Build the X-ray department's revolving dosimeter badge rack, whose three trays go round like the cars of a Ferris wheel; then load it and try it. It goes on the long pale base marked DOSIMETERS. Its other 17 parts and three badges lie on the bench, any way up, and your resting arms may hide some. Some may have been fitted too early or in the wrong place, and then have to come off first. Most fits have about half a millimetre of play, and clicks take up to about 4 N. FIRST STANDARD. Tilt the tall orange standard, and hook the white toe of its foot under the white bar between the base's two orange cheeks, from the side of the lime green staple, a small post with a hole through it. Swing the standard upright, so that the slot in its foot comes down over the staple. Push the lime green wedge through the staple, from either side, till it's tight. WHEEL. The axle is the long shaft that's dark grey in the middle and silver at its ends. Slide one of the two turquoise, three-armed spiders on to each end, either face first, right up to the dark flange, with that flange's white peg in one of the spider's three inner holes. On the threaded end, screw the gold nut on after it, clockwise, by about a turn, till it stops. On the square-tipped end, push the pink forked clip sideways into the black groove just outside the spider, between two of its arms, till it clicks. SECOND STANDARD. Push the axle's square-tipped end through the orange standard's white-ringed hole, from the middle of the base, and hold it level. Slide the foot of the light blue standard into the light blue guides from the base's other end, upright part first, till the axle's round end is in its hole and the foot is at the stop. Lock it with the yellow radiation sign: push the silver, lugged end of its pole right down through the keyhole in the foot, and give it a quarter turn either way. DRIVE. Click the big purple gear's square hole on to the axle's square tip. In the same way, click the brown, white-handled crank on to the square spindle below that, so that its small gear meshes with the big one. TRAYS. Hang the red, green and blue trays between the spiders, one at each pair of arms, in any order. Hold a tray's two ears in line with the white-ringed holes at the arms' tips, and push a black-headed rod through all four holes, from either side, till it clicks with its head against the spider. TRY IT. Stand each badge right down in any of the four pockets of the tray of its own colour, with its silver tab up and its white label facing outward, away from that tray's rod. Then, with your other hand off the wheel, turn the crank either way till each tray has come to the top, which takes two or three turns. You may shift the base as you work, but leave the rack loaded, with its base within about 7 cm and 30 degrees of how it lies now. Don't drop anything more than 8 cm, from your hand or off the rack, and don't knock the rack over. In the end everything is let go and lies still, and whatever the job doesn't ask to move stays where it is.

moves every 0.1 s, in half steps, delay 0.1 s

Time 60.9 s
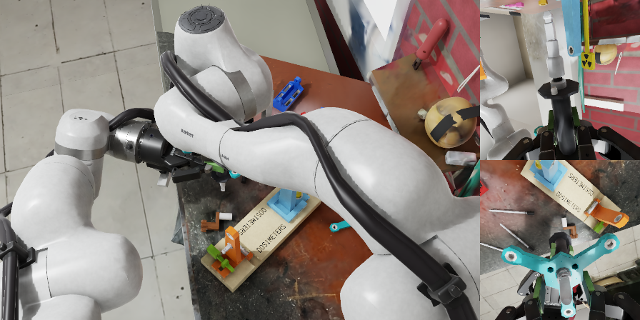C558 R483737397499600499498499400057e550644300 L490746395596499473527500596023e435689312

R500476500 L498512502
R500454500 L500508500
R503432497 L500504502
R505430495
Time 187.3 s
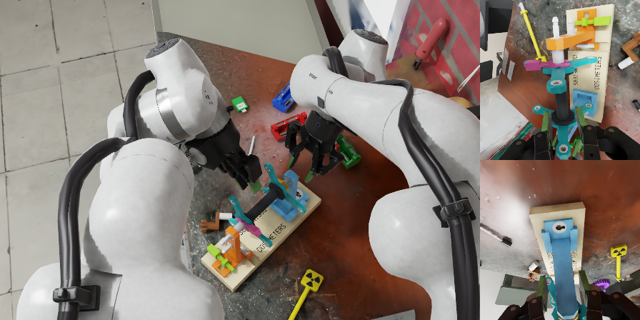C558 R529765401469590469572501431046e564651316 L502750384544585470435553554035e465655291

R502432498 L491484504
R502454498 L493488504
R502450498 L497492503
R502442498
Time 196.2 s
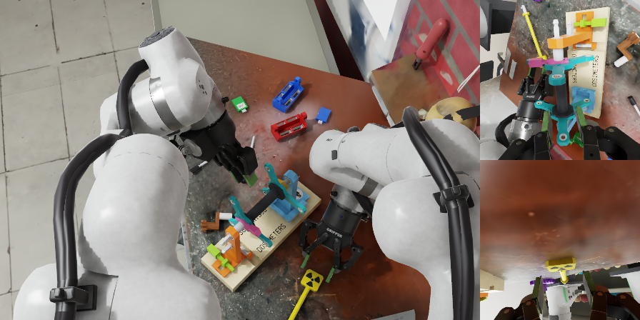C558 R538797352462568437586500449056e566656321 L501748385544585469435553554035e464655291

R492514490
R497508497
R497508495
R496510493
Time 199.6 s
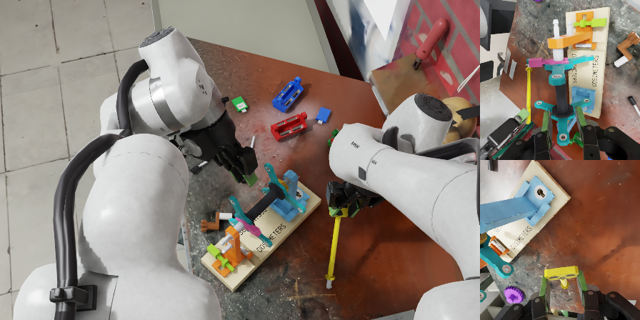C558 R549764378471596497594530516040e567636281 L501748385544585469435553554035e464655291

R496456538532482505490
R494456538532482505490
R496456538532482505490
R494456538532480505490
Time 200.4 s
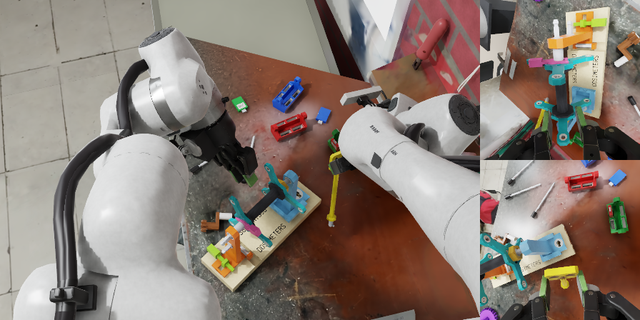C558 R547746396461587530583518553040e568635273 L501748385544585469435553554035e464655291

R462476523532482507490
R446488516532482505490
R448492513530482506490
R462498506519490504490
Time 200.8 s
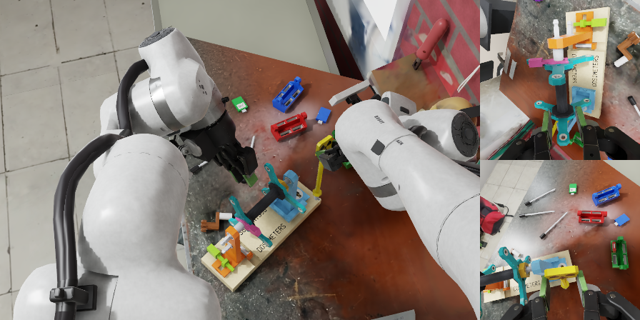C558 R538743400453577543574508567040e568635273 L501748385544585469435553554035e464655291

R475506506515492503490
R477510507515492501490
R473514508513492503490
R483508506509496502490
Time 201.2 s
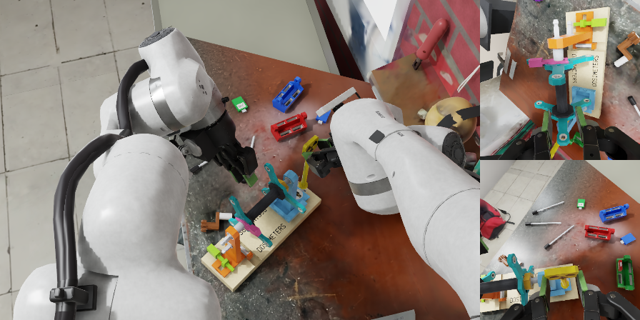C558 R533746401450572547570502571040e568635275 L501748385544585469435553554035e464655291

R495504503
R498508498
R498514498
R498514498
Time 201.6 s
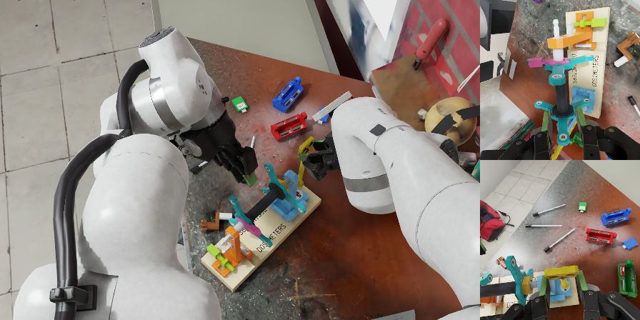C558 R532748401449571548570502572040e567636278 L501748385544585469435553554035e464655291

R498512500
R498510500
hold
hold
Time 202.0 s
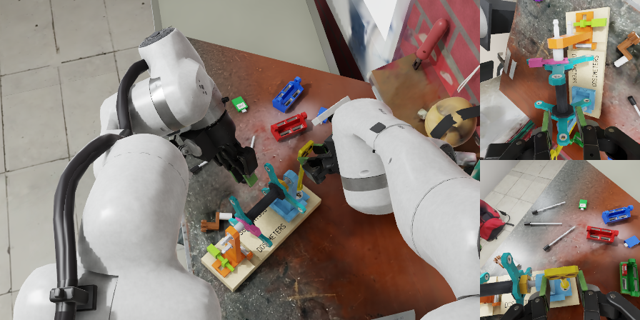C558 R532751402449571548570502572039e566636280 L501748385544585469435553554035e464655291

R498496498
R500496498
hold
hold
hold
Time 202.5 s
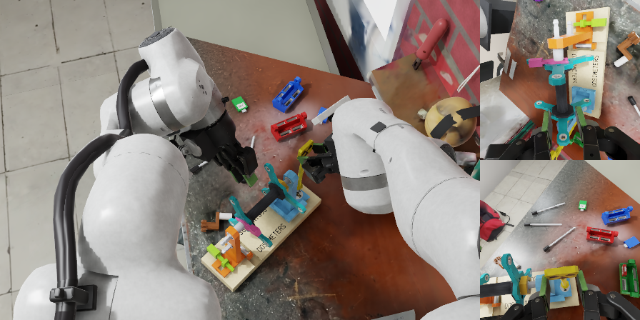C558 R532750402449571548570501572039e566636280 L501748385544585469435553554035e464655291

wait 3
R498504498
R498508498
R498512498
R500512502
R500512502
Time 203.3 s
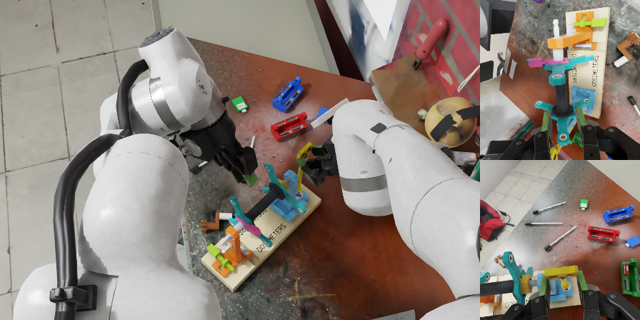C558 R532752401449571548570502572039e566636280 L501748385544585469435553554035e464655291

R499510504
R499512504
R499512504
R500514502
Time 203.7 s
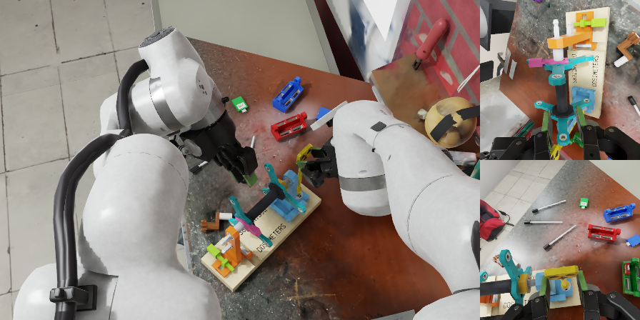C558 R532753401449571549570501572039e566636282 L501748385544585469435553554035e464655291

R498514500
R498514500
R497512503
R497512503
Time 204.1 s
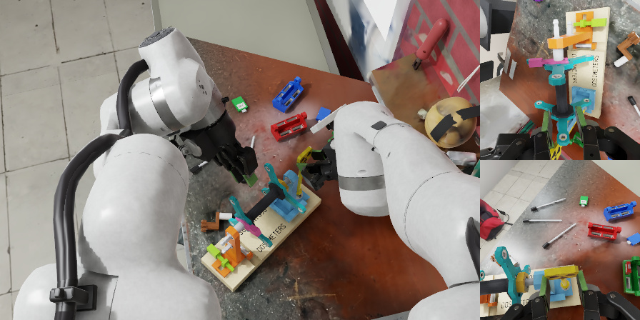C558 R532756401449571549570501572039e565637283 L501748385544585469435553554035e464655291

R497512503
R498512502
R498512502
R498508502
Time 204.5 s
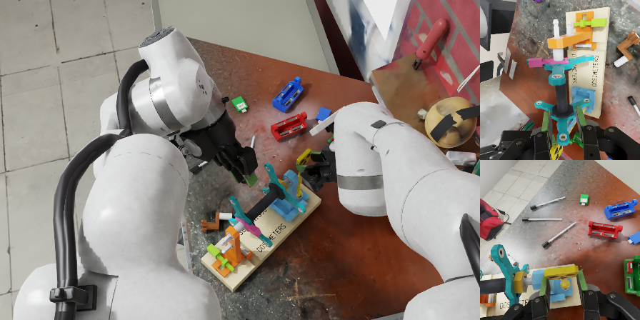C558 R532758401449571549570501572039e565637285 L501748385544585469435553554035e464655291

R498504502
hold
hold
R498502502500490498490
R498504502500482498490
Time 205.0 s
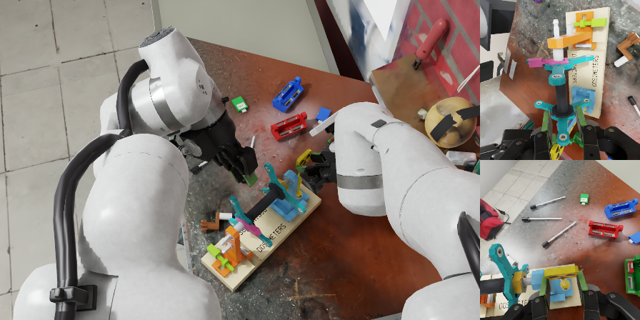C558 R532758401448571548568500573039e565637286 L501748385544585469435553554035e464655291

R502504502498474500490
R504504499498470500490
R504504499498466500490
R504504501498466498490
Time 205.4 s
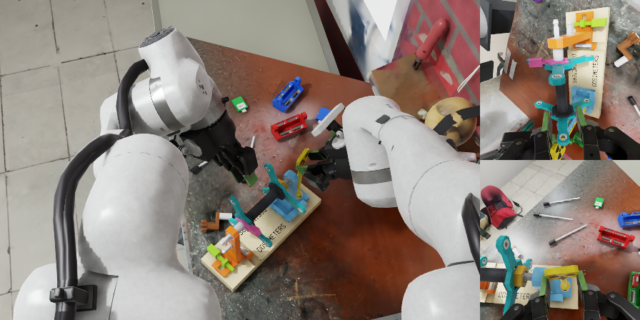C558 R532758401440571538554501584039e565638288 L501748385544585469435553554035e464655291

R504504501498468498490
R504504501498468498490
R504504499500468500490
R504504501500466500490
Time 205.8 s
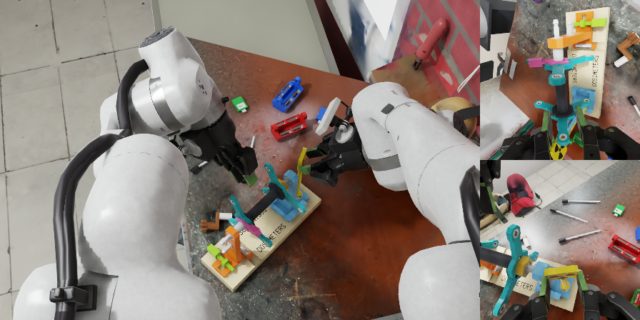C558 R532758402433571520530500596039e566640295 L501748385544585469435553554035e464655291

R504504501498466498490
R503504503498468498490
R502504502498468498490
R504504501500468500490
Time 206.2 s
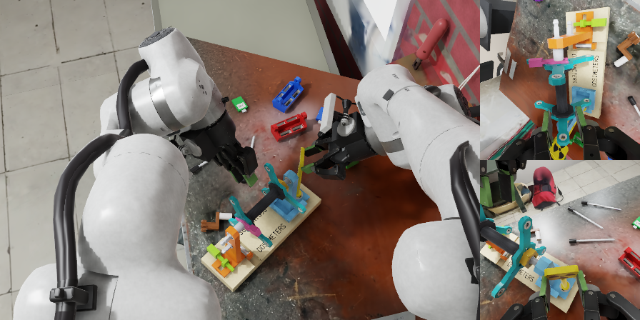C558 R532758402429571504506501600039e566643302 L501748385544585469435553554035e464655291

R504504501500466498490
R504504501500466498490
R505504503500468498490
R505504503500468498490
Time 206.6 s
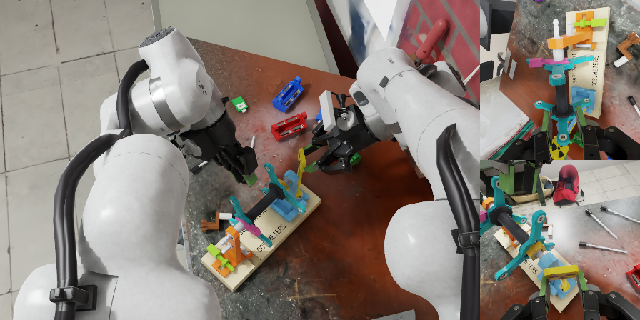C558 R532758402431571487482500598039e566647309 L501748385544585469435553554035e464655291

R505504503500468498490
R503504505498468498490
R503504505500466498490
R503504503500466498490
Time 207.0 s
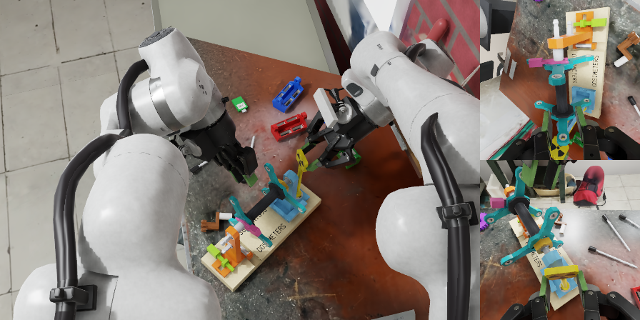C558 R532758402436571471459500591039e565652317 L501748385544585469435553554035e464655291

R503504503500468498490
R503504505500468498490
R503504505500468498490
R503504505500468498490
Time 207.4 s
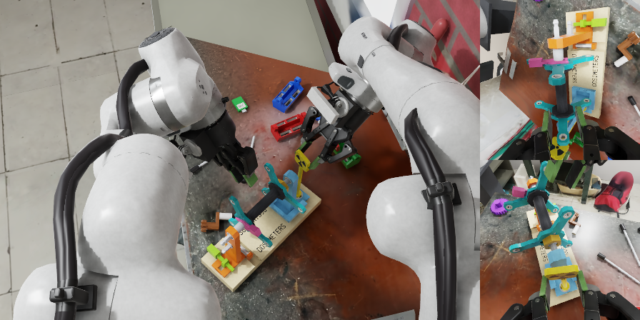C558 R532758402445571456439500579039e564658323 L501748385544585469435553554035e464655291

R503504503500474498490
R503504505500482498490
R503504503502490500490
R503504503
